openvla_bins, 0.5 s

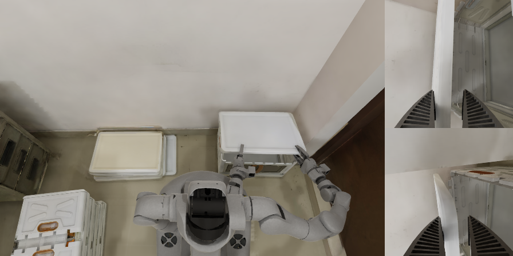R 659 142 1436, -21 -61 76, -4 79 61, 47. L 316 138 1443, 27 -60 75, 5 79 61, 51. Camera 1725, -2 -51 -86

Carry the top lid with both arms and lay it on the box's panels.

129 131 133 126 129 127 19 129 131 133 128 128 128 27
